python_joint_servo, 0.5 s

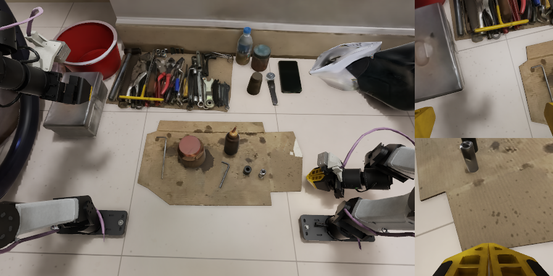R joints -33 82 23 -55 -49 -112, 141 -302 47, 18 78 -60, 94 -31 -11, 0. L joints 6 74 89 -77 9 16, 278 366 297, 48 -10 -87, -20 -98 0, 94. Camera -80 2 736, 46 3 -89, 2 -100 -2
right.servo_j([-0.567, 1.430, 0.404, -0.957, -0.857, -1.955])
right.gripper.move(0.000)
left.servo_j([0.112, 1.288, 1.551, -1.347, 0.151, 0.275])
left.gripper.move(0.094)

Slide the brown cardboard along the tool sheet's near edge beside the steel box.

right.servo_j([-0.608, 1.526, 0.429, -0.920, -0.839, -2.041])
